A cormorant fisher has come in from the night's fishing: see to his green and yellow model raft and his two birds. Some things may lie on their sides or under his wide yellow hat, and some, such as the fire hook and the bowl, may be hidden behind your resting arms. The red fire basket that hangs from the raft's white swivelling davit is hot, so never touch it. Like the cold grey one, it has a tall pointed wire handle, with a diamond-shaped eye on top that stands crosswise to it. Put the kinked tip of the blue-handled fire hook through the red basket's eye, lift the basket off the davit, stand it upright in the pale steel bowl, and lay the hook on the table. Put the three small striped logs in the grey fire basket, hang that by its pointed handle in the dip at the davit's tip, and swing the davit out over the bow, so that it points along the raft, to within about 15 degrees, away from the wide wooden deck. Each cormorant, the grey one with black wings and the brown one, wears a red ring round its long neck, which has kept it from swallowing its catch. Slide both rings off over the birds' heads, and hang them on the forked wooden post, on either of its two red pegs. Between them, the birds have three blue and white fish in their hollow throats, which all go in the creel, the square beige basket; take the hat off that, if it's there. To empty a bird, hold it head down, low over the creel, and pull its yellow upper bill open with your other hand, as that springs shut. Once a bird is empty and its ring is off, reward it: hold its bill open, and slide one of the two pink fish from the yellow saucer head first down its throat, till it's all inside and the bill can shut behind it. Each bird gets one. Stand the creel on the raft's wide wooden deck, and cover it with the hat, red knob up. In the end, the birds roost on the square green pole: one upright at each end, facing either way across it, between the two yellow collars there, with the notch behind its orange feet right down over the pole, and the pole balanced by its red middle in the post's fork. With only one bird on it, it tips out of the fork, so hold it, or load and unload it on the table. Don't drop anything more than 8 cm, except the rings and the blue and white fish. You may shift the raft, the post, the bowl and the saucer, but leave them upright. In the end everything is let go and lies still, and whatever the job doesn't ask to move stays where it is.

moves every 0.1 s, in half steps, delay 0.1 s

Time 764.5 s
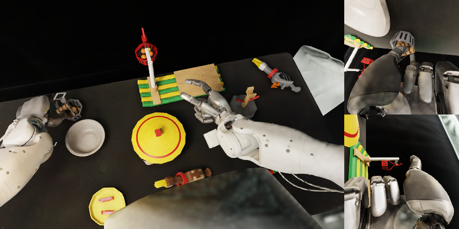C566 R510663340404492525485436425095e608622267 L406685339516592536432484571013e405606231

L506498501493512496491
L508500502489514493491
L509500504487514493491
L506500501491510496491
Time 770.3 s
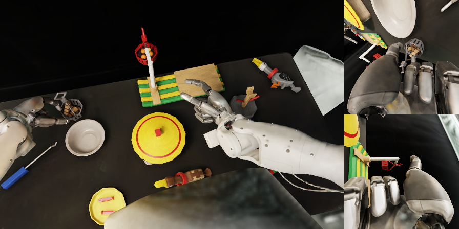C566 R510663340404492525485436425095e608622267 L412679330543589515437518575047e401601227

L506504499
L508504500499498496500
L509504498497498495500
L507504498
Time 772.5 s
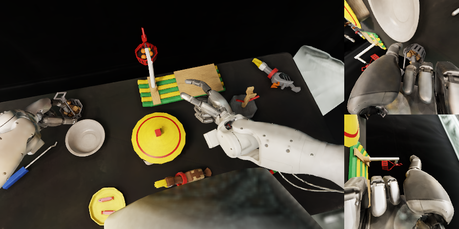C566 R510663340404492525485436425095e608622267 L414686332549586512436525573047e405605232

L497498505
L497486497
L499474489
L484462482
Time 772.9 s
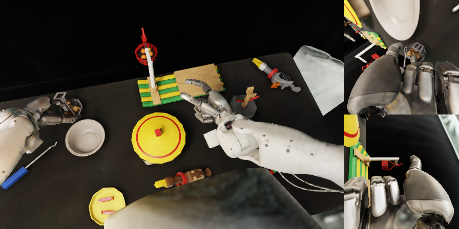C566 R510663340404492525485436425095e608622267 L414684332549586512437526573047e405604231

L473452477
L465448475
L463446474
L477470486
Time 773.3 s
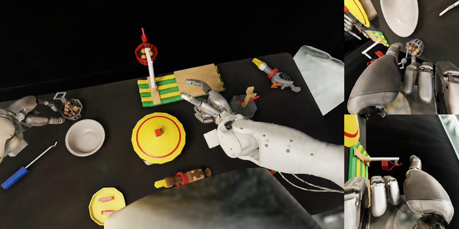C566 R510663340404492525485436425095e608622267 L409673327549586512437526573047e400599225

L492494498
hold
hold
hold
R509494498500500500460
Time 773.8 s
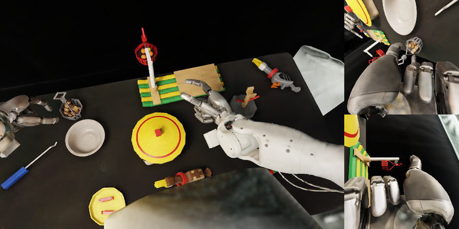C566 R510663340404492525485436425095e609622267 L407671327549586512437526573047e399598223

R520488495500500500460
R515492498500500500469
R504498499500500500486
R500500500500500500495
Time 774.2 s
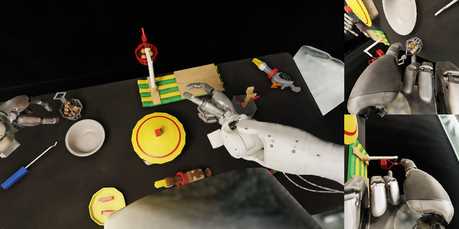C566 R513661340404492525485436424041e611621266 L407671327549586512437526573047e399598223

hold
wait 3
R493498496500496498500e500498502
R471492485506488493500e494492509
R446486468511476488500e487484519
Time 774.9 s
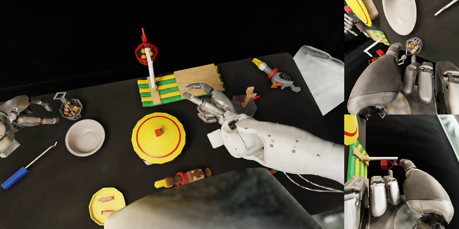C566 R511661339403493523486437423038e610620266 L407671327549586512437526573047e399598223

R429484454515466481500e483476527
R422488440519458472500e480470530
R422494431525454465500e477462535
R431502429530454460500e472454536
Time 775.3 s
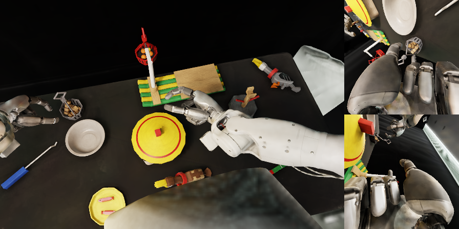C566 R496658328401510496499449414038e607614272 L407671327549586512437526573047e399598223

R447512431534454453500e472446536
R467522442537456449500e473442533
R488528458541460450500e472440528
R504530474543466451500e475438525
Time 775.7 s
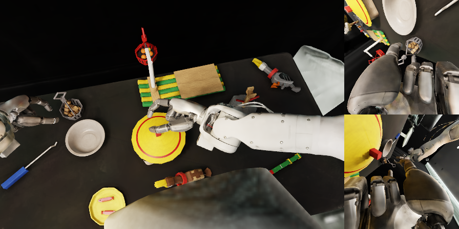C566 R486662315417549472515472405038e601603279 L407671327549586512437526573047e399598223

R517526490543472453500e477440519
R524520504539478458500e480446514
R526514513533484467500e484456508
R521508514525488475500e488466505
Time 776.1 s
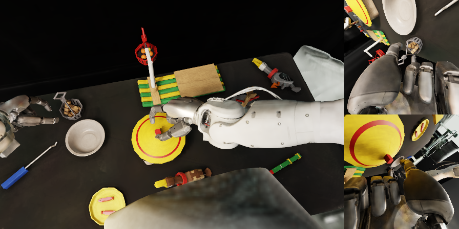C566 R490667313445580478529494404038e596591283 L407671327549586512437526573047e399598223

R514504510514494485500e493480502
R505502503505498495500e498494501
hold
hold
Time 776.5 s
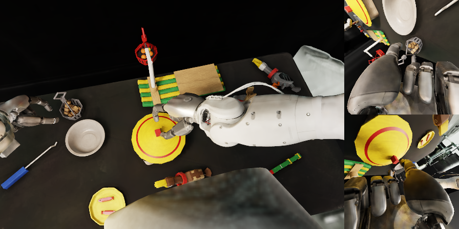C566 R493668315453587484532500405038e594587284 L407671327549586512437526573047e399598223

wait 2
R493514496e491508504
R480538489e475524508
R477544486e471528507
R487522493e486514505
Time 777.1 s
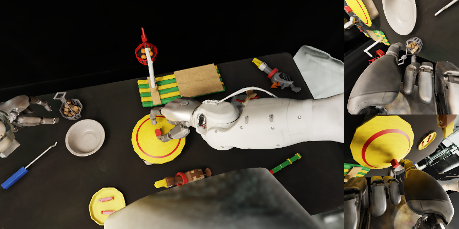C566 R490673314453587484532500405038e592590285 L407671327549586512437526573047e399598223

R498504500
hold
hold
hold
R500500500500500500462
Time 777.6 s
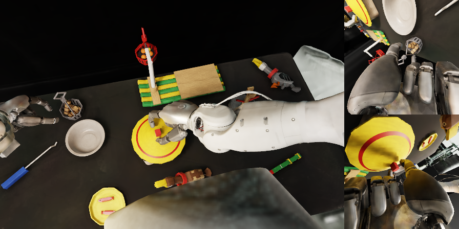C566 R489675313453587484532500405038e590591285 L407671327549586512437526573047e399598223

R500500500500500500462
R500500500500500500488
R502500500500500500489
R502500500500500500489
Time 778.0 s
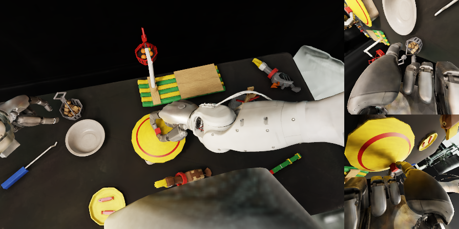C566 R489675313453587484532500405014e591591285 L407671327549586512437526573047e399598223

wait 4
R500474500
R500448500
R507436504
R515436506
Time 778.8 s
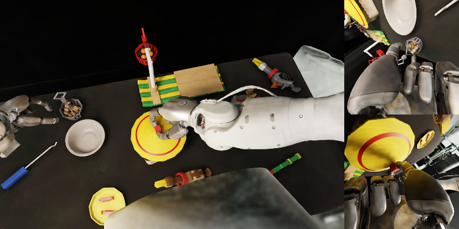C566 R490668313453587484533500406014e594587284 L407671327549586512437526573047e399598223

R540428512
R564420518
R540454512
R509490504
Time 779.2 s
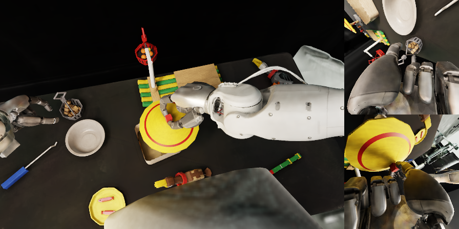C566 R498653315453587484533500405014e603579280 L407671327549586512437526573047e399598223

hold
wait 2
R504502499499498504490e507510498
R517512498500494510490e528532488
R542526498502490515490e552558474
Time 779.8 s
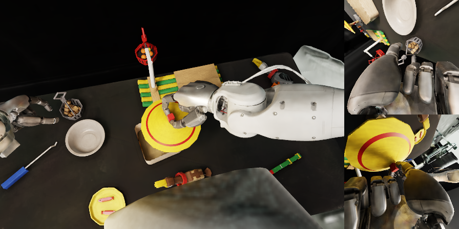C566 R500653315451586483534501406014e606581278 L407671327549586512437526573047e399598223

R576546494503486513490e569574453
R612564489504486509490e580574435
R641580479503486503490e579560421
R657586465502486492490e573542413
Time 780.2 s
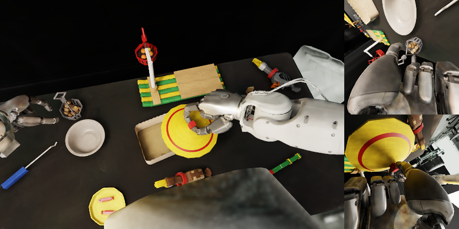C566 R519664313446582480544507411014e620595267 L407671327549586512437526573047e399598223

R658582453499488485490e562522416
R635566453498490485490e545508433
R584538469499494489490e525500459
R531512489e510498486
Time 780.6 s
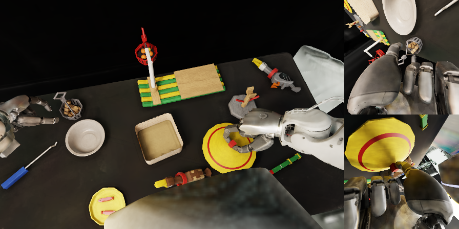C566 R548680303456586475553502415014e632600252 L407671327549586512437526573047e399598223

R504500499
hold
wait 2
R500516502e497508505
R500546502500502500490e488520514
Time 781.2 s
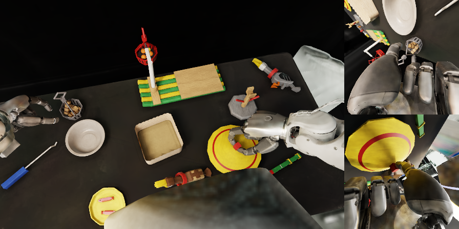C566 R551681303457587475553502415014e632600251 L407671327549586512437526573047e399598223

R498552500e486522515
R500526500e494512507
R500504500
hold
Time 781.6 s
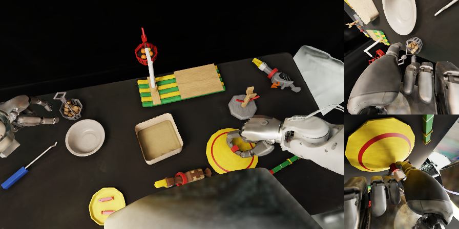C566 R550688303457587475552502415014e630603253 L407671327549586512437526573047e399598223

hold
hold
R500500500500502500540
R500500500500502500540
R500500500500500500536
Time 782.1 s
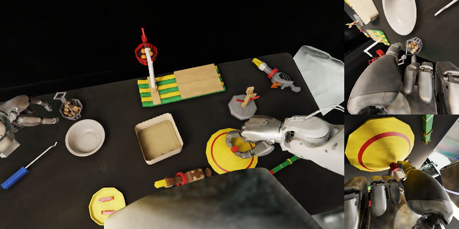C566 R550688303457587475552502415033e631603253 L407671327549586512437526573047e399598223

R500500500500500500513
R500500500500500500506
hold
hold
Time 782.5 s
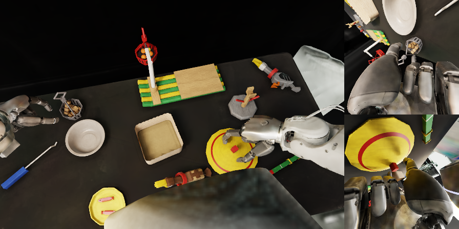C566 R550688303457587475552502415057e631603252 L407671327549586512437526573047e399598223

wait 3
R505480503
R511460507
R516446510
R518436511
R511464507
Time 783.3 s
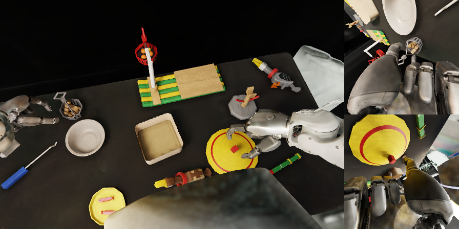C566 R553679304457587475552501415057e633600250 L407671327549586512437526573047e399598223

R504492501
hold
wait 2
R479502501494502501500e493506513
R427508496480506499500e473520541
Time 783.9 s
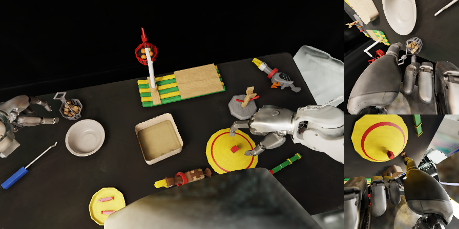C566 R553676305457586475551501414057e633599250 L407671327549586512437526573047e399598223

R370512482462504495500e448536570
R340510454451498488500e426544583
R343506426453490482500e417542578
R370498416461484482500e423536563
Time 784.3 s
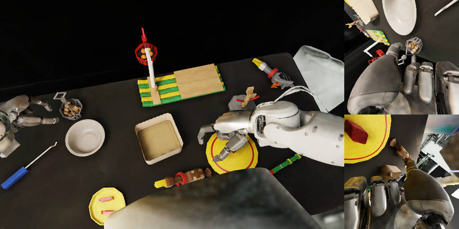C566 R526678298462578451549472418057e622606262 L407671327549586512437526573047e399598223

R424496440476488488500e448522537
R473498475491494496500e480508514
R495500495
hold
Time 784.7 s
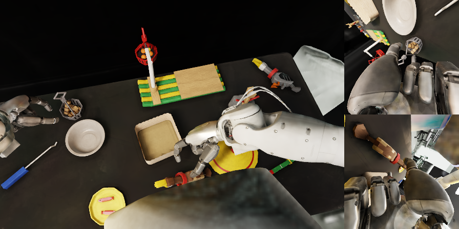C566 R512678288471572437552456427057e613610270 L407671327549586512437526573047e399598223

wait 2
R491520485e496508501
R479558453502500500500e485524501
R477564443e484528498
R487530468e492516498
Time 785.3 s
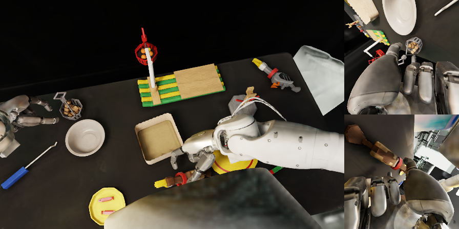C566 R509685282471573438552457426057e611613270 L407671327549586512437526573047e399598223

R497504495
hold
hold
hold
R500502500500498500460
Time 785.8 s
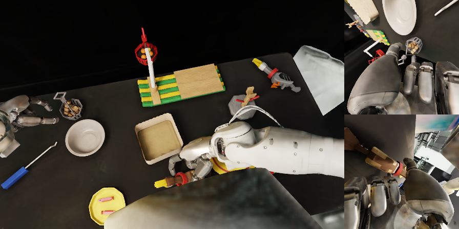C566 R508688280471572437552457426057e610614270 L407671327549586512437526573047e399598223

R500502500500498500460
R500500500502500500463
R502500500502500500463
R500500500500500500463
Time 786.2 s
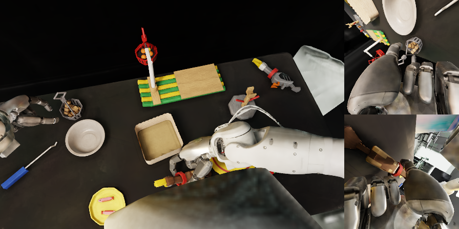C566 R508688280472573438553458426040e610614270 L407671327549586512437526573047e399598223

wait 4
R492486498
R483470494
R473468491
R467474490
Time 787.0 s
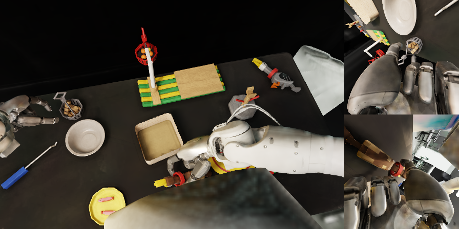C566 R506684279472573438553457426040e610614270 L407671327549586512437526573047e399598223

R466474487
R466474487
R466474489
R466474489
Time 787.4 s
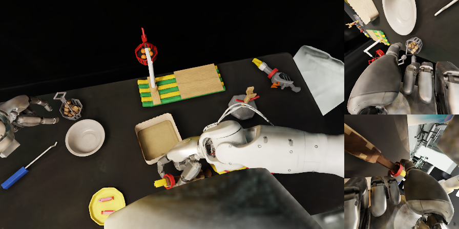C566 R499678276472573438553457426040e606614273 L407671327549586512437526573047e399598223

R466474487
R466474487
R466474489
R466474489
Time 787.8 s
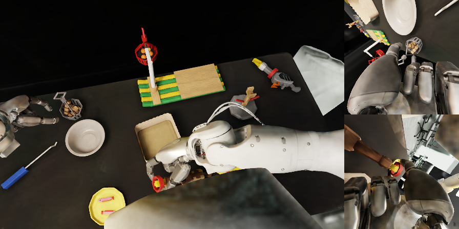C566 R491673274472573438553457426040e602613275 L407671327549586512437526573047e399598223

R479458501
R491440512
R498464510
R500494502
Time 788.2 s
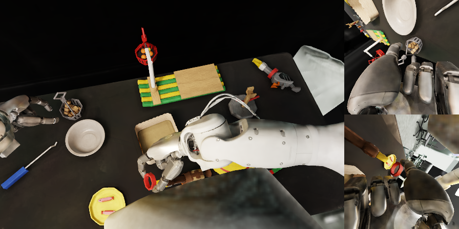C566 R487664275472573438553458427040e600611277 L407671327549586512437526573047e399598223

hold
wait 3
R515506524505500495490e504492501
R555520586523500483490e516468504
R609524661542502465490e528442505
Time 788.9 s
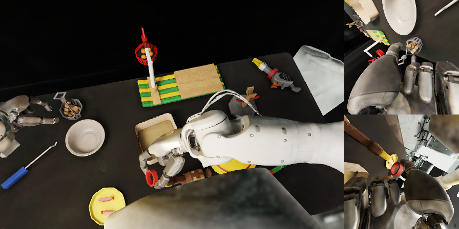C566 R490665280475577441552459425040e601609277 L407671327549586512437526573047e399598223

R667510716551506451490e537426499
R717478733551512443490e544420490
R747440720544522439490e546420482
R744414678535528443490e541432477
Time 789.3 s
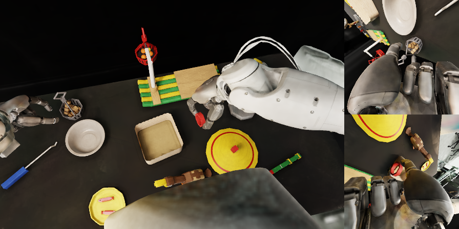C566 R530664326507596474532473409040e609594276 L407671327549586512437526573047e399598223

R706416619524528454490e532450477
R627444560513520474490e520470484
R549478520504508491490e508488494
R508496502
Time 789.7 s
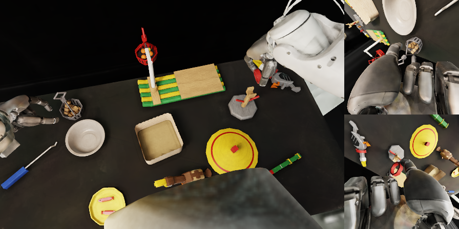C566 R566650348531594485510482402040e615584273 L407671327549586512437526573047e399598223

hold
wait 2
R507516504e502508500
R530554512499500504490e507530496
R556596514e513550489
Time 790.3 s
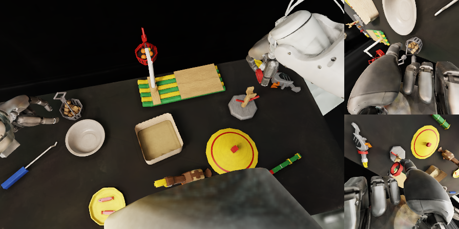C566 R569653349531594485510482402040e615586272 L407671327549586512437526573047e399598223

R575616506e516558483
R575608496500500498490e517552482
R554572491e512532484
R520526495e503512495
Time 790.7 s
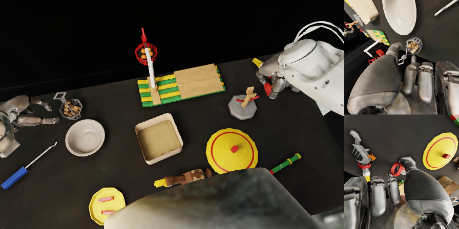C566 R583674349530594486510482402040e618596270 L407671327549586512437526573047e399598223

R504504501
hold
hold
hold
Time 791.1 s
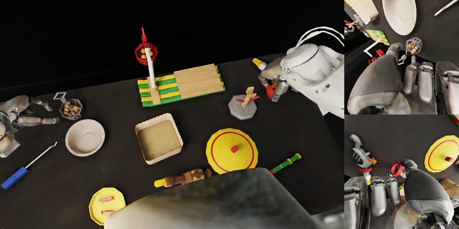C566 R585676349530594485510482402040e618598269 L407671327549586512437526573047e399598223

R476512496e490506508
R437534489500502500490e475514519
R430538483e472516520
R466518489e487508509
R494504499
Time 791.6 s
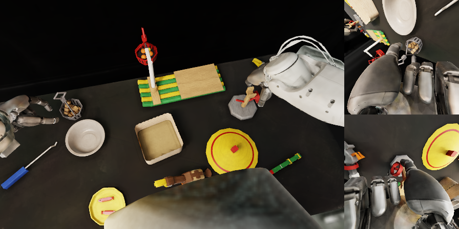C566 R575682347530594485509482402040e615600271 L407671327549586512437526573047e399598223

hold
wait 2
R500500500500502500520
R500500500500502500520
R500500500500500500517
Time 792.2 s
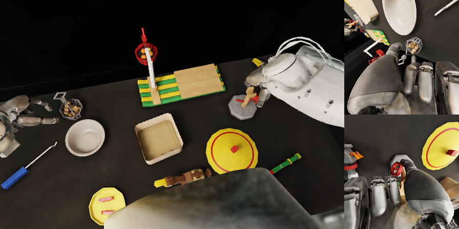C566 R574682347530594485509482402046e614600272 L407671327549586512437526573047e399598223

hold
hold
hold
hold
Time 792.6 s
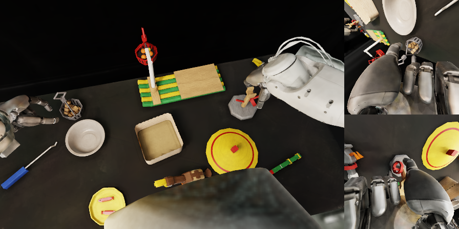C566 R574682347530594485509482402054e614600272 L407671327549586512437526573047e399598223

hold
hold
R495474503
R491450504
R514442485
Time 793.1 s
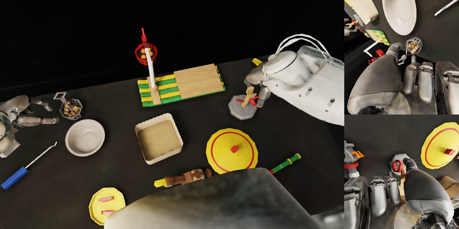C566 R573678347530594485509482402054e616599271 L407671327549586512437526573047e399598223

R538440464
R550440457
R550440457
R550440457
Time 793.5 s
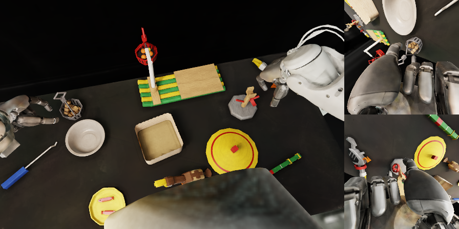C566 R581666340530594485509482402054e624593263 L407671327549586512437526573047e399598223

R550438457
R550440457
R550440455
R529466474
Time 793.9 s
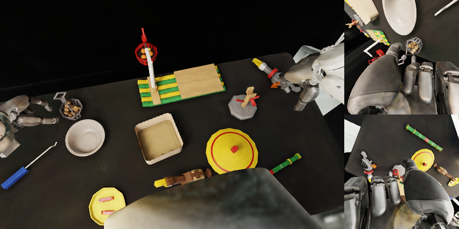C566 R591652330530594485509482402054e633589252 L407671327549586512437526573047e399598223

R507492496
hold
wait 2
R494504499500498502500e500502500
R479518495499494506500e500506502
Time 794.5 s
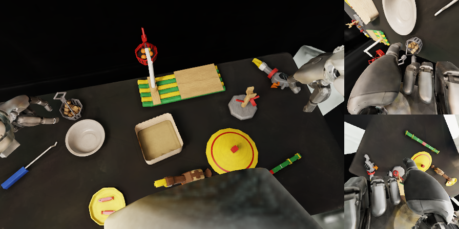C566 R593650328530594485509482402054e635589248 L407671327549586512437526573047e399598223

R455536489499490514500e497510505
R434550482497486522500e496516507
R418560474495484528500e494522509
R402568461494482533500e494528509
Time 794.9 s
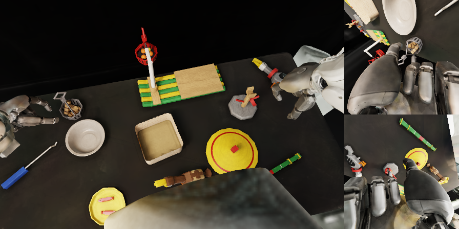C566 R582659325519597486520482404054e634592249 L407671327549586512437526573047e399598223

R391570450493482537500e492532506
R385566439491484543500e493538504
R386560429490488547500e494540499
R389550423492492550500e496542493
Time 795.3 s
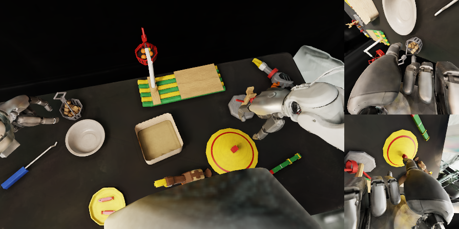C566 R558673314491598481536486408054e633599250 L407671327549586512437526573047e399598223

R396538421490498549500e495546488
R406526423490502549500e496544484
R419516428490506547500e497542481
R434508434489510543500e498538477
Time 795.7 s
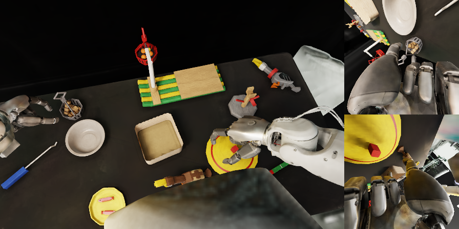C566 R537680298456586475541495409054e632608247 L407671327549586512437526573047e399598223

R447502446491512537500e498534475
R459498457494512532500e498528477
R471496466494512525500e499522479
R483494477495510519500e500516484
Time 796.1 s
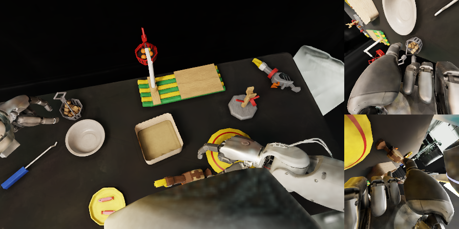C566 R526680287433570476533499406054e631615243 L407671327549586512437526573047e399598223

R491496487498506510500e500508490
R495498495e499504498
hold
hold
